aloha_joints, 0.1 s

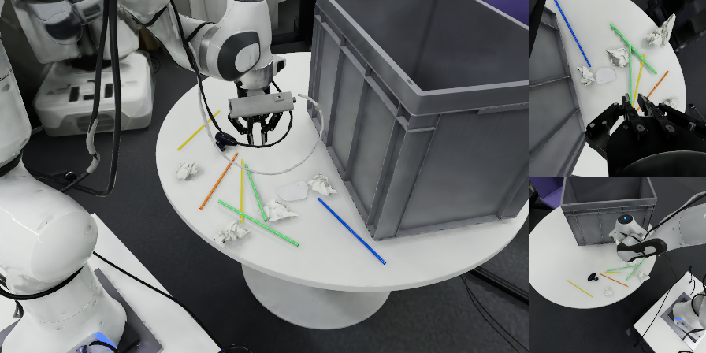R joints 16 7 -7 -132 -2 142 -44, 526 73 187, 4 -1 -100, -80 59 -4, 22. Camera 1 -480 773, 52 52 -68, 70 -71 -1
[0.273, 0.127, -0.131, -2.305, -0.028, 2.482, -0.763, 0.26]

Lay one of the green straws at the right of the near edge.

[0.259, 0.245, -0.110, -2.317, 0.009, 2.573, -0.861, 0.26]
